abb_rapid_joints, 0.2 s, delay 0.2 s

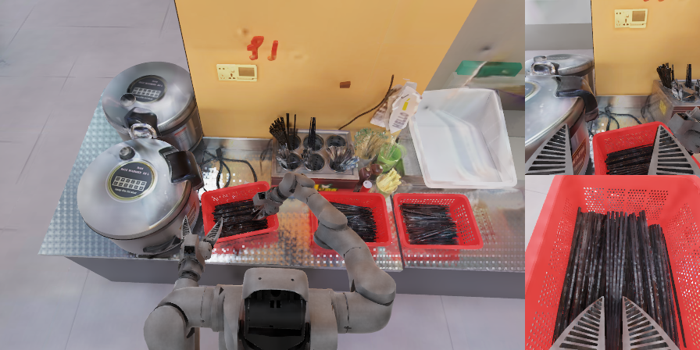R joints 4 0 -81 -21 8 9 57, 496 87 62, -10 50 -86, 97 26 3, 20. L joints 126 -17 -6 -164 6 17 -20, 341 258 380, 93 -1 -36, -1 -100 -2, 119. Camera -102 16 1478, 50 3 -86, 4 -100 -1
T_ROB_R: MoveAbsJ [3.6,-0.2,-81.3,-21.5,7.9,8.9,57.3], vmax, fine, tool0;
T_ROB_R: g_MoveTo 20.4;
T_ROB_L: MoveAbsJ [126.2,-17.1,-6.3,-164.1,5.9,17.0,-19.6], vmax, fine, tool0;
T_ROB_L: g_MoveTo 119.0;

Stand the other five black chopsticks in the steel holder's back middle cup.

T_ROB_R: MoveAbsJ [3.7,0.1,-81.4,-21.0,7.7,9.5,57.1], vmax, fine, tool0;
T_ROB_R: g_MoveTo 11.1;
